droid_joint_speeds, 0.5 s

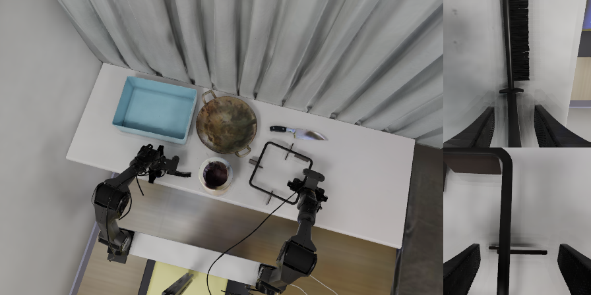R joints -12 104 -50 9 13 -11, 386 -374 63, 49 -8 -87, -17 -99 -1, 75. L joints -10 111 -60 -1 45 79, 318 238 21, 0 0 -100, -100 -1 0, 37. Camera 77 -96 1484, 26 7 -96, 24 -97 0

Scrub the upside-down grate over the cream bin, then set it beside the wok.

[0.00, -0.28, -0.28, -0.11, 0.55, 0.12, 0.25, 0.00, -0.26, -0.25, 0.00, 0.51, -0.01, 0.62]
